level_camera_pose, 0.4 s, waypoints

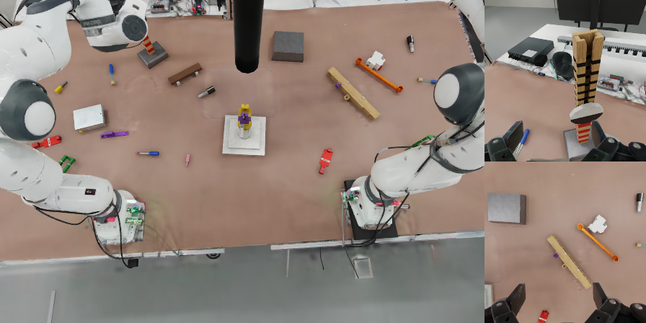R 499 705 779, 0 100 -1, 100 0 2, 83. L -458 847 828, -42 61 67, 87 7 49, 84. Camera 1164, 0 96 29, 100 0 0
R625676445500600499600500502083 L385712457458561567587507549084

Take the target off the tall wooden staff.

L397728465438526574576500564084
